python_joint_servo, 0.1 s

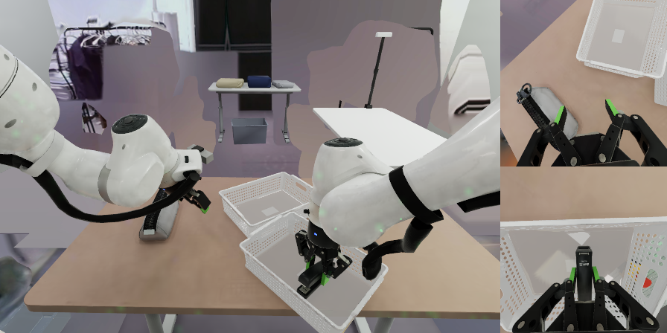R joints 21 -15 27 -152 12 139 88, 282 -113 34, 0 0 -100, -75 -66 0, 38. L joints -21 -15 -1 -156 -1 171 16, 477 215 103, 45 -20 -87, -55 -83 -9, 88. Camera -155 61 545, 89 -2 -45, -2 -100 1
right.servo_j([0.364, -0.259, 0.470, -2.659, 0.211, 2.424, 1.535])
right.gripper.move(0.038)
left.servo_j([-0.363, -0.260, -0.025, -2.717, -0.021, 2.978, 0.275])
left.gripper.move(0.088)

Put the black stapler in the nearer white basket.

right.servo_j([0.361, -0.257, 0.471, -2.652, 0.209, 2.417, 1.536])
right.gripper.move(0.052)
